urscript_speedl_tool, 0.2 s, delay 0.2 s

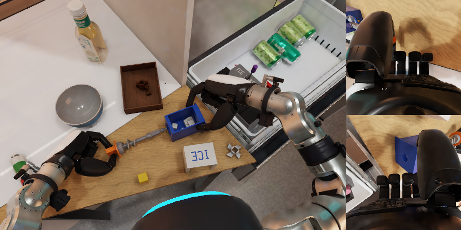R 59 565 258, -86 37 -35, -38 0 93, 53, tips -66 65 189, -70 136 195, -56 85 122, -74 95 117, -93 101 109. L -155 597 163, 77 59 25, 39 -12 -91, 12, tips -24 -81 192, -25 -114 197, -29 -83 134, -49 -88 131, -70 -93 128. Camera 630, 0 91 41, 100 0 0

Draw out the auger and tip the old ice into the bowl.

speedl(in_tool([0.000, 0.000, 0.000, 0.00, 0.00, 0.00]), a=5) # right
rq_move(157) # right
set_thumb([0.000, 0.000, 0.000]) # right
set_index([0.000, 0.000, 0.000]) # right
set_middle([0.000, 0.000, 0.000]) # right
set_ring([0.000, 0.000, 0.000]) # right
set_little([0.000, 0.000, 0.000]) # right
speedl(in_tool([-0.011, 0.004, -0.020, -0.02, 0.02, -0.05]), a=5) # left
rq_move(255) # left
set_thumb([0.000, 0.000, 0.000]) # left
set_index([0.000, 0.000, 0.000]) # left
set_middle([0.000, 0.000, 0.000]) # left
set_ring([0.000, 0.000, 0.000]) # left
set_little([0.000, 0.000, 0.000]) # left
